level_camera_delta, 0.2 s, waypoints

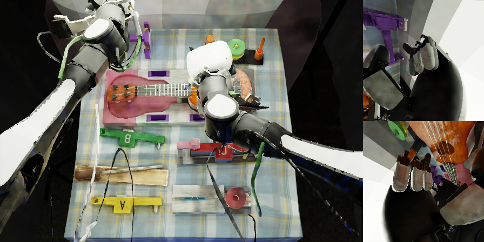R 39 805 370, -32 95 1, 1 1 -100, 86, tips 37 131 72, 41 19 87, 26 79 3, 39 82 -12, 57 74 -22. L -181 776 513, 2 100 1, -2 -1 100, 34, tips 23 -102 81, 24 -46 86, 19 -76 14, 35 -76 4, 52 -75 -7. Camera 869, -3 94 34, 100 3 0

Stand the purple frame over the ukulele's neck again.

R503478459500493528470t502490501i502510499 L503510500499499502497t500500500i500500500
